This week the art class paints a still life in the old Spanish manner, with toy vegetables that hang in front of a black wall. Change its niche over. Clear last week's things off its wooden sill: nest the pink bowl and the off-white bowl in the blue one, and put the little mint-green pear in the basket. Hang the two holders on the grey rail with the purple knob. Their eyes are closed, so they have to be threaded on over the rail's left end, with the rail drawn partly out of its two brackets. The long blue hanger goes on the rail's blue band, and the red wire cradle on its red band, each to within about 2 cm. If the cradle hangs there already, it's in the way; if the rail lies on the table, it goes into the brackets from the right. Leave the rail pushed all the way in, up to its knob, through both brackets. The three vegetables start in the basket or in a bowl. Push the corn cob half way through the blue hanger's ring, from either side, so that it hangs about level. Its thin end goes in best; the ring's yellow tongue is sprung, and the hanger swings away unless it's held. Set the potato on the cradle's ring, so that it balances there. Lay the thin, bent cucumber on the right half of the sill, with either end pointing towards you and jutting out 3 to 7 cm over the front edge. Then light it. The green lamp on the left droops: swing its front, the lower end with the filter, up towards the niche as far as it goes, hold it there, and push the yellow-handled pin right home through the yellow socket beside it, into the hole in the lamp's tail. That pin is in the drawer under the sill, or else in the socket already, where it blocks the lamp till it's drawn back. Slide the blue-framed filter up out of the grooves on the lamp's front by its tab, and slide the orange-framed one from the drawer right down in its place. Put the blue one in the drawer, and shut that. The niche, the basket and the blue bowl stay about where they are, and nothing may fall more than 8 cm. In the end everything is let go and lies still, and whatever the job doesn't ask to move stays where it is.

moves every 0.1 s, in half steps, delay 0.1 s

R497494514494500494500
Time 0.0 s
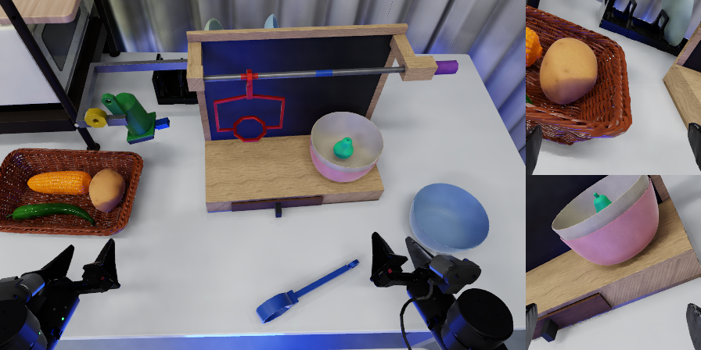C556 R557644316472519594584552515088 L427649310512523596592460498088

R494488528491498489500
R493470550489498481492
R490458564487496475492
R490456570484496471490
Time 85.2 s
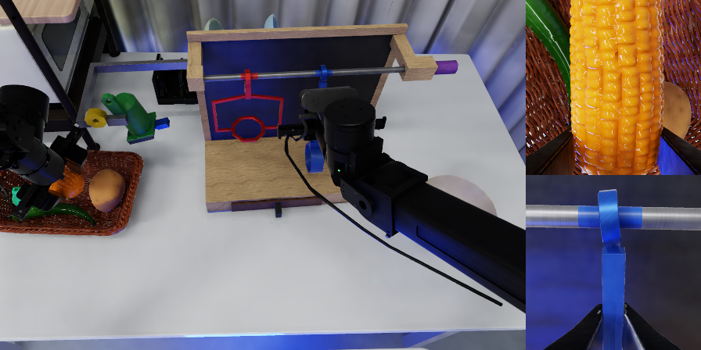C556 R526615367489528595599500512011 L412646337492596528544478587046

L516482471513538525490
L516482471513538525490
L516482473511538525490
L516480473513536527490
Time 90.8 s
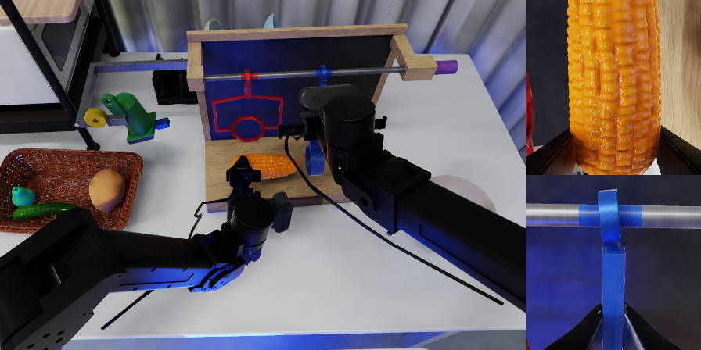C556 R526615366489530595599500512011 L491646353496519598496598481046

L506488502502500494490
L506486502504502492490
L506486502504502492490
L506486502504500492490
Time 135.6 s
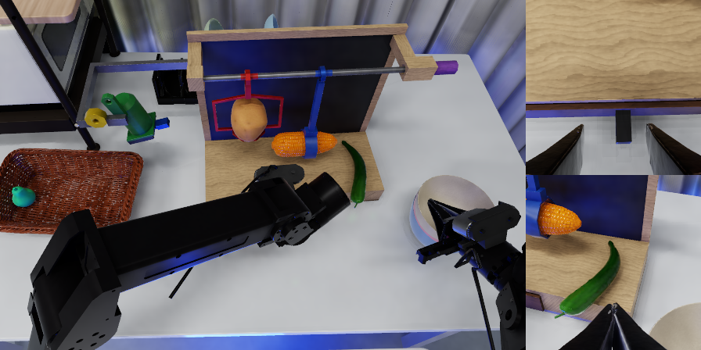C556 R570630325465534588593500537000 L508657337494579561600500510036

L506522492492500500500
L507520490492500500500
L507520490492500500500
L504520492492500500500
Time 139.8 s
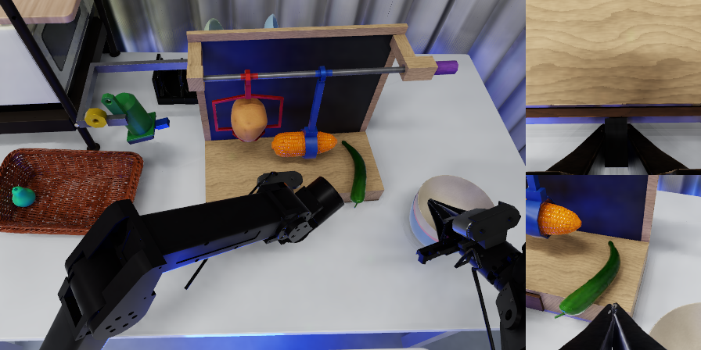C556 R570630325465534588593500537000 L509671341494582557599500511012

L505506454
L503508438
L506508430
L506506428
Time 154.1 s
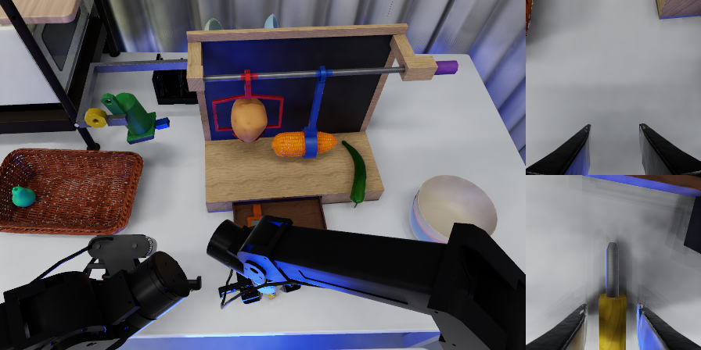C556 R506674300505599512596492527029 L457645300500579561600499502029

R510444505504500502500
R518432507504500506500
R535438514505498516500
R549450519507496524500
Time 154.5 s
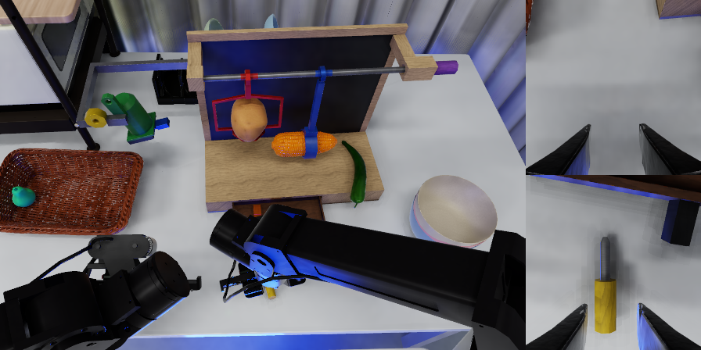C556 R508664301501599514596496526029 L457645300500579561600499502029

R557460523512494531492
R555462527516492535492
R552464529522490533491
R552464529528490532495
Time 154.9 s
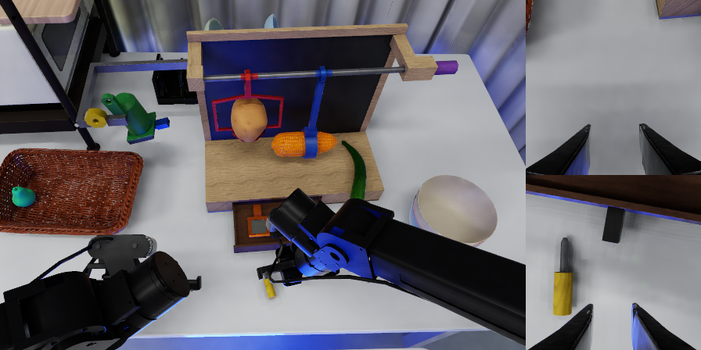C556 R519657304482596519595513528021 L457645300500579561600499502029

R551464527533488528494 L520508501500498500500
R548462529537488526500 L540516500498494500500
R543466526537490520494 L562520503500490500500
R537468524535490514495 L570520506502488496500
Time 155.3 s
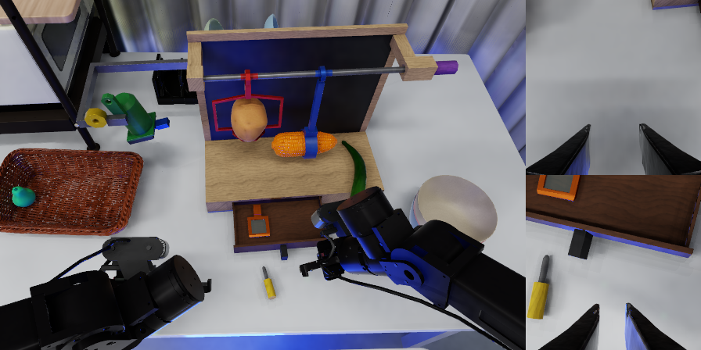C556 R529652308464587535591523536014 L462648300498580559600501502029

R529472522530492510500 L564518508502488496500
R529474520530494508500 L564518508502486496500
R529474520532494508500 L568520508502486498500
R529472518532494506500 L566520506502488498500
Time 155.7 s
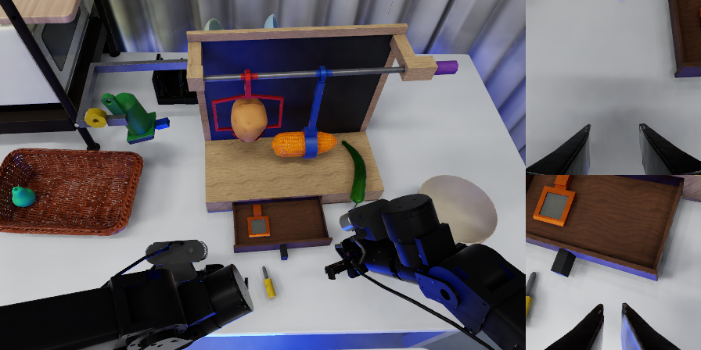C556 R536648311458577547588522542010 L475652300495581558600500508029

R529470520534494504500 L566520506504488500500
R529472520534494502500 L568520506504488500500
R527472518532494502500 L564522504504488500500
R525474515532496500495 L556522503504488502500
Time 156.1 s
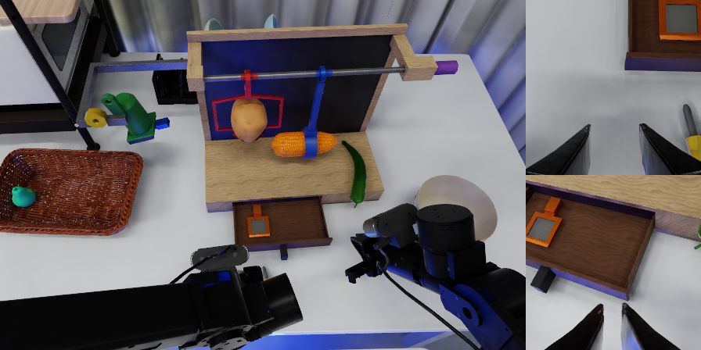C556 R542645314455568558587517547010 L487657301492581558599500514029

R521474513530496498495 L550518505504490502500
R517478513526496497500 L540516504504492502500
R513478513522496497500 L532510504504494502500
R512482509516498499500 L524508503504494504500
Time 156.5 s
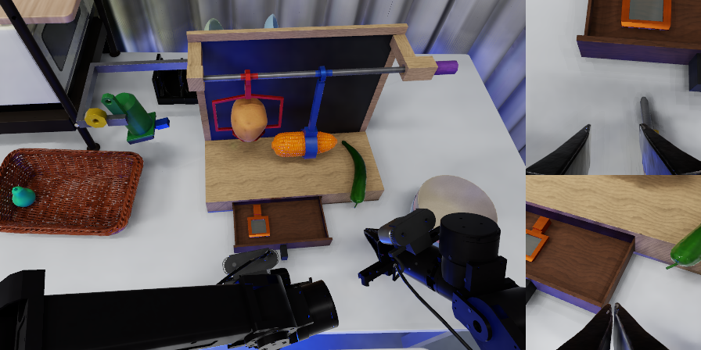C556 R546643316454558567586508551002 L499661301489581558598499520029

R510484509514498499496 L518506503504496504500
R508486506514498499500 L512506501504496504500
R506486506512498499500 L510506503504496504500
R506484506512498499500 L510506503504498504500
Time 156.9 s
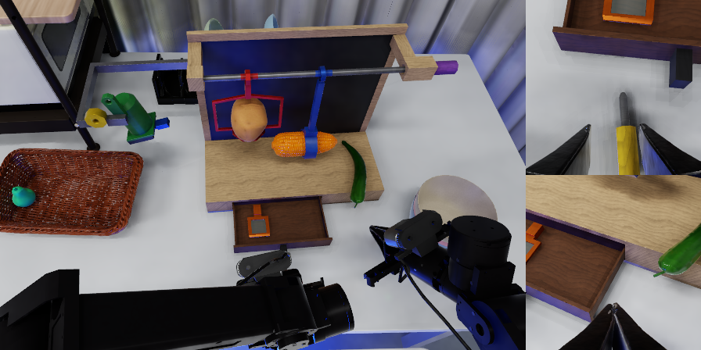C556 R548641317454555570585504552000 L503663301488580558598499522029

R506486506512500501500 L510506503
R506486506512500501500 L512504503504498504500
R504486506510498499500 L508504502
R502486504508498498500
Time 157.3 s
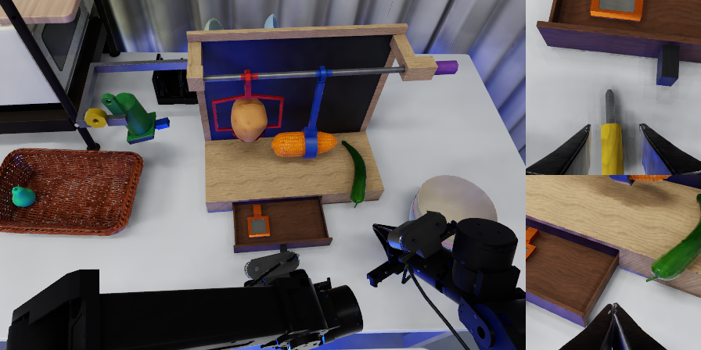C556 R550641318455552572585502552000 L506664301487580559597499523029

R500490502506500500500
R500490502506500500500
R500490504
R500490504
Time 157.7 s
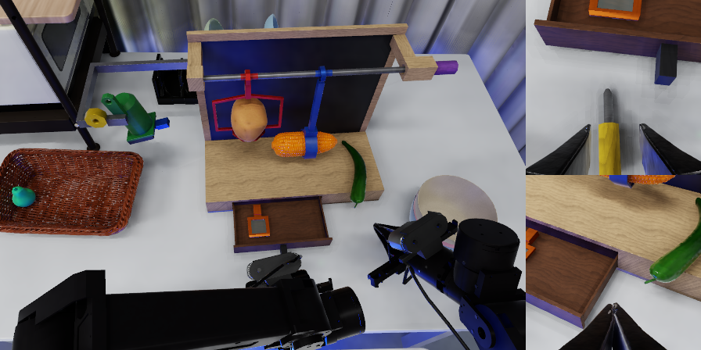C556 R550640318454551573585501553000 L506664301486579559597499523029

R500490504
R500488504
R500490504
R500490504
R500488504
R500490502
R500490502
R500490502
R500490502
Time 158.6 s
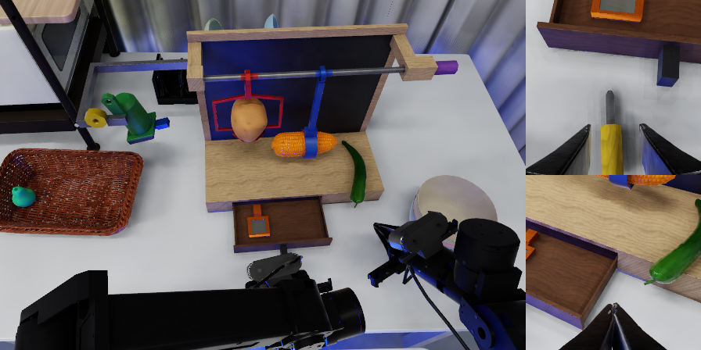C556 R550640318454551573585501553000 L506664301485579560597500523029

R500490504
R500492502
R500490502
R500490502
R500492502
R500492504
R500492502 L500514498500498498500
R500490502 L498526496
R500490502 L496542498500496498500
R500492502 L496548498
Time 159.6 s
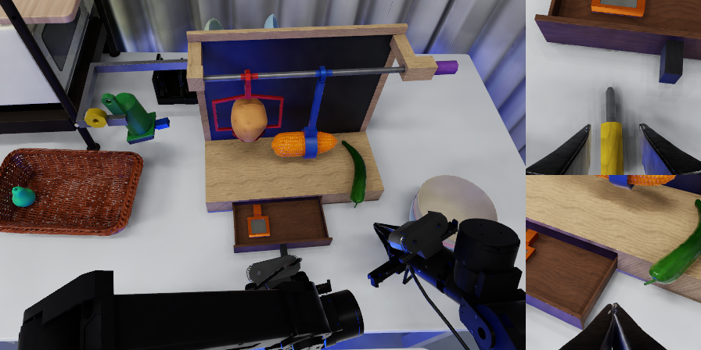C556 R550640318454551573585501553000 L505667301485579560597500524029

R500492502 L500540500
R500492502 L500528500
R500492502 L500514500500500500477
R500492502 L498508500500500500477
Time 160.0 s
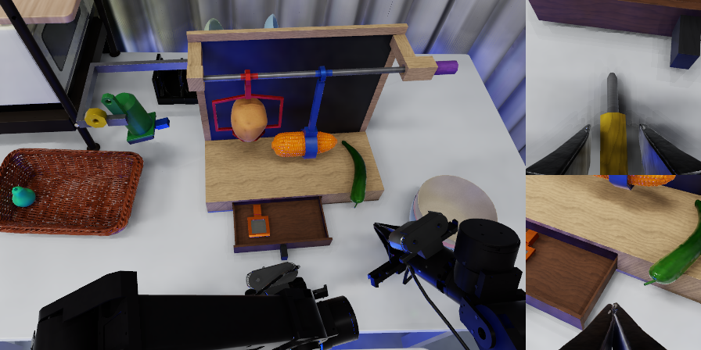C556 R550640318454551573585501553000 L505673301485579560597499525024

R500492504 L498504500500500500488
R500494502 L498504500500500500493
L498504500500500500493
L498504500500500500493
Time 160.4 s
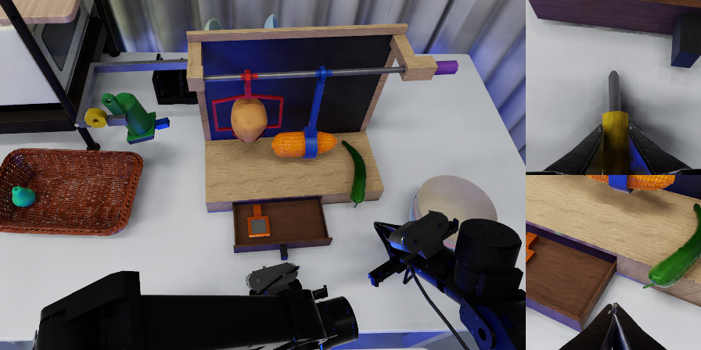C556 R550639318454550574585500553000 L505673301485579560597499525015

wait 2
L498486500
L498468500
L494440500496498498490
L492422502496498496490
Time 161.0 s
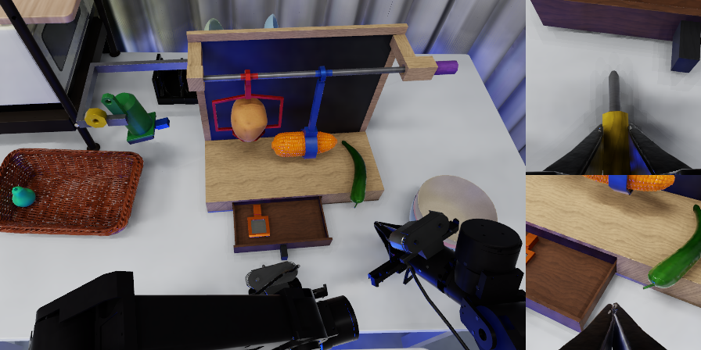C556 R550639318454550574585500553000 L505670301485579560597500525015

L471422510488494491490
L453430515481490485490
L431436524477488477490
L420442526475490473490
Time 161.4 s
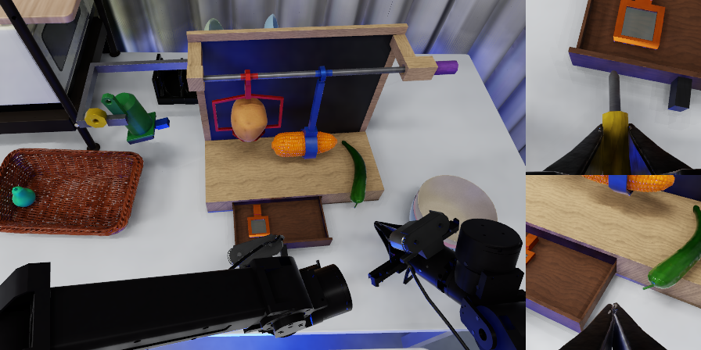C556 R550639318454550574585500553000 L499655304489583554595493531015

L416442527478492467490
L420440530482494463490
L420434532492498460490
L420432534498502458490
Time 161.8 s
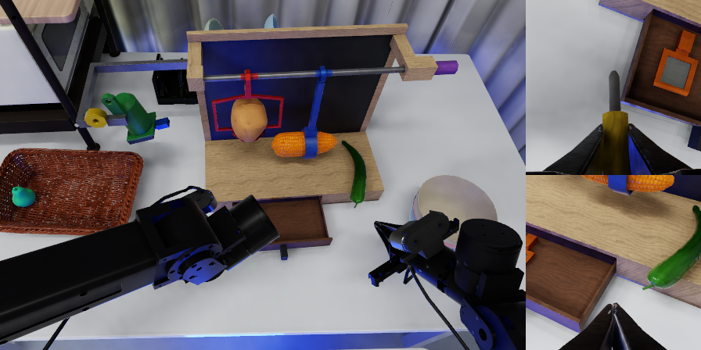C556 R550639318454550574585500552000 L482643310503590544589477540014

L420430536508506458490
L422428536516508461490
L424426536524510465490
L426424538532510468490
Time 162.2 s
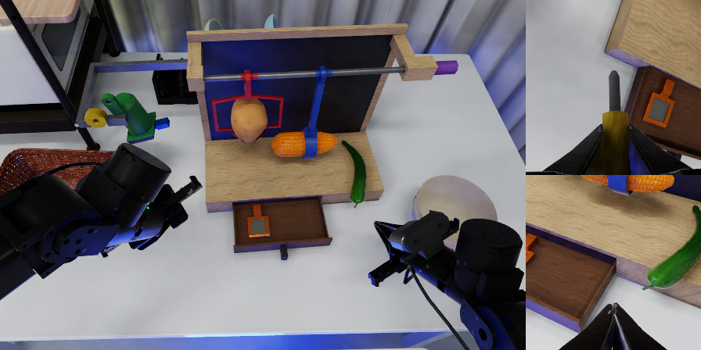C556 R550639318454549574585500552000 L464631317523584549579454540014

L430424538537512474490
L432424538541514478490
L436424537545514484490
L438424535549514491490
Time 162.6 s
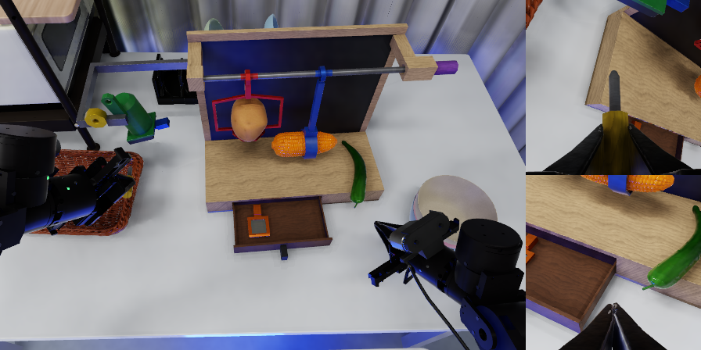C556 R550639318454549574585500552000 L447619324535568565572436528014

L454434528542512494490
L467444522536512498490
L487462511524510499490
L502476504516508499490
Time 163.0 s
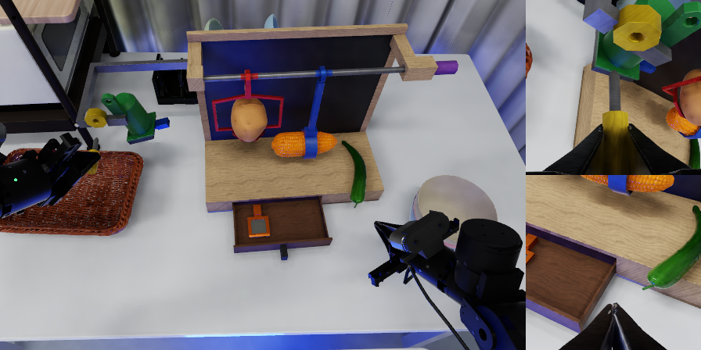C556 R550639318454549574585500552000 L437611329538553576570430513014

L508482500510508499490
L508484502508506498490
L508482502508506498490
L508482502508506498490
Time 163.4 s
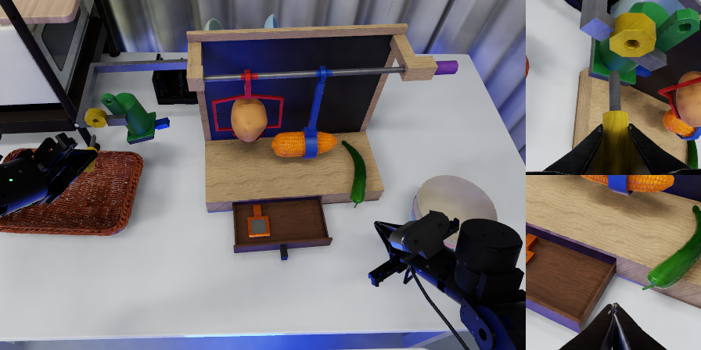C556 R550639318454549574585500552000 L437610329539552576571430511014

L508482500508506498490
L508482500508506500490
L506482502508504500490
L506482502508504500490
L506482502508504498490
L506482502508504498490
L506482502508504498490
R476500505504500502500 L506482502508504498490
R453498509508500502500 L506482502508504498490
R437496517512500505500 L506482502508504498490
R433494520514504505500 L506484500508504498490
R431492520514504507500 L504488500506502500490
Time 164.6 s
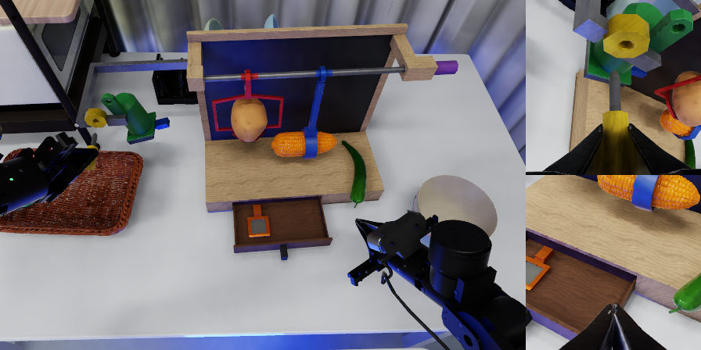C556 R540639320452546575583497555000 L438609330540550577570429509014

R431490520516504509500 L502494500
R431490522515504511500
R429490522515504511500
R455490516510504509500
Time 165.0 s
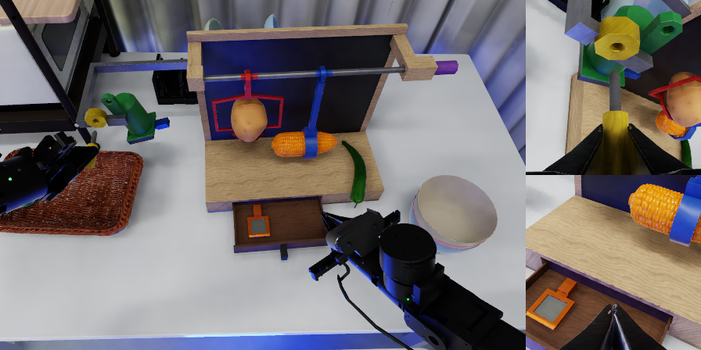C556 R525639323450538578583495556000 L438608330541549577570429508014

R455488516509504511500
R441488517511502511500
R427490518513500513500
R453488513511502511500
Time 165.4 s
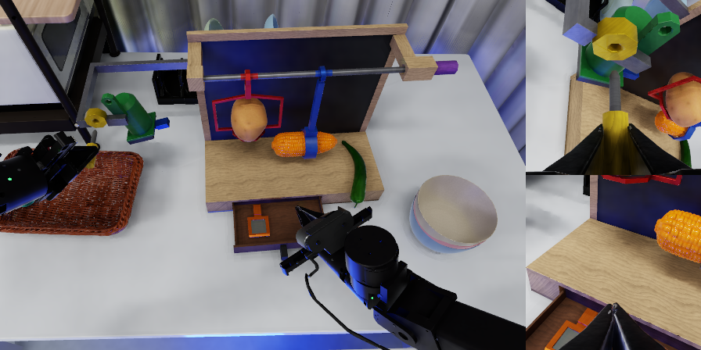C556 R514638325448531580583495555000 L438608330541548577570429507014

R453488513511502513500
R441492517511502513500
R427492518511500515500
R453490511507500512500
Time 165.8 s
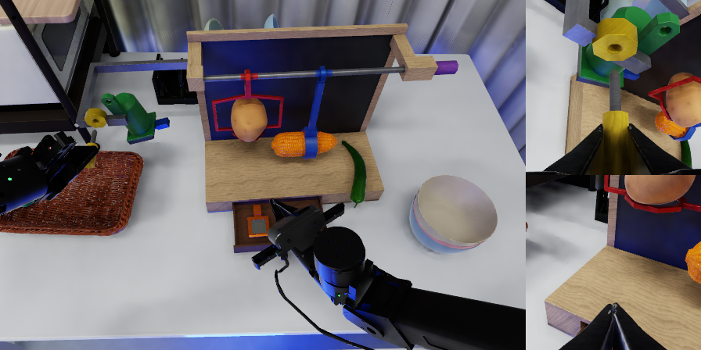C556 R503637328446522582583496556000 L438608330541548578570429507014

R455490512507500514500
R441496515509500515500
R427498516509500517500
R453496511507500512500
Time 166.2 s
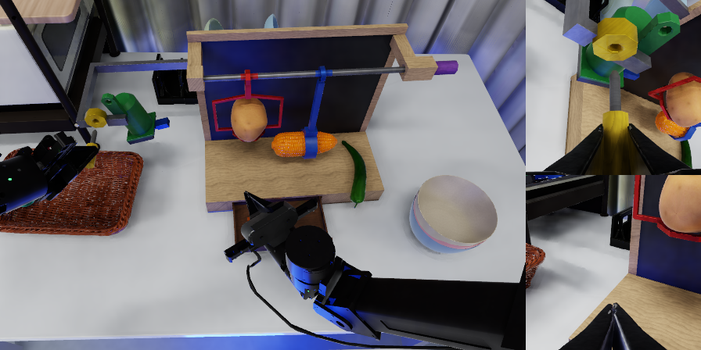C556 R491636331444512582582499557000 L438608330541548578571429507014

R455494512505500512500
R443496515505500514500
R427500514507498518500
R454504507503498512500
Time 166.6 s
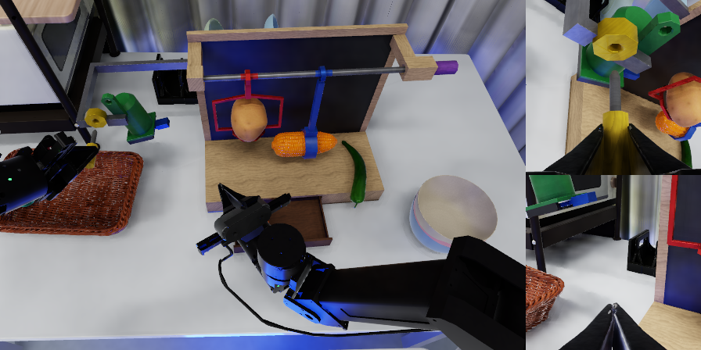C556 R480634333442503582582503557000 L438608330541548578571429507014

R455502510503498514500
R443500515505498516500
R427504514505496518500
R454506507501498512500
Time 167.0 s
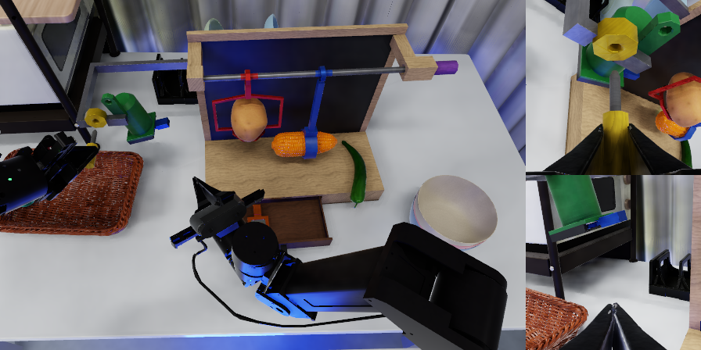C556 R469633336441493581580509559000 L438608330541548578571429507014

R455504510501498514500
R443504515501498518500
R427508514501494520500
R452512507499496512500
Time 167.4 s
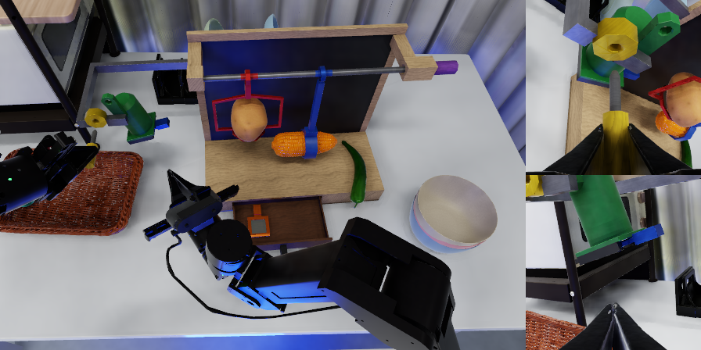C556 R458631338441484579577517561000 L438608330541548578571429507014

R454512507499496512500
R439508513499494516500
R425512516499492520500
R451518509497494510500
